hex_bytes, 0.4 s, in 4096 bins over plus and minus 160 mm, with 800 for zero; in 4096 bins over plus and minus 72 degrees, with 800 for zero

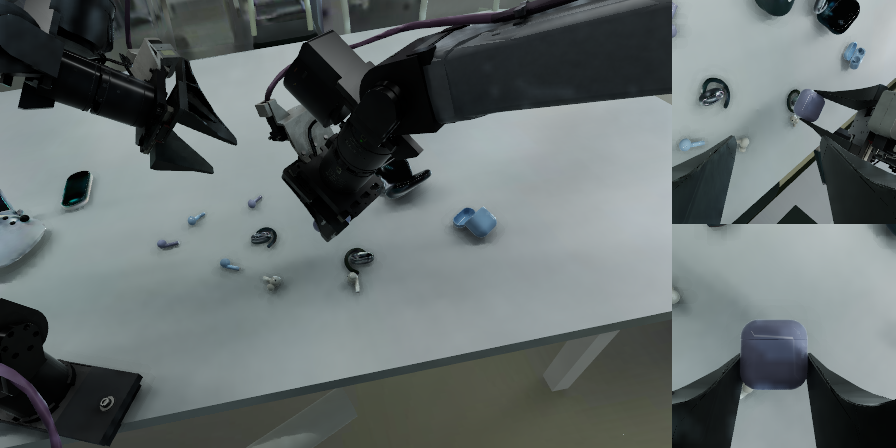R -38 357 365, -44 82 36, 64 1 77, 46. L -193 259 424, 65 67 37, 73 -68 -5, 62. Camera 427, -7 70 71, 99 10 0

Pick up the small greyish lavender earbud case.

6409E751F77D84D8C5BEF7F881581780B7F87FC495
